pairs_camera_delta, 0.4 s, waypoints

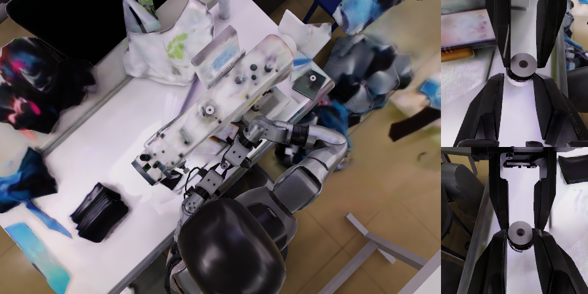R 18 57 712, -53 66 53, -76 -64 4, 19. L 4 71 727, 55 -61 57, 77 64 -5, 24. Camera 792, 0 -7 -100

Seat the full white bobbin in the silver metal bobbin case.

R: position x=+1 y=-2 z=+1 rotation rx=+0.3 ry=+0.8 rz=+0.3 grip=-7 | L: position x=+1 y=-1 z=-2 rotation rx=+0.5 ry=+0.4 rz=+0.2 grip=-6
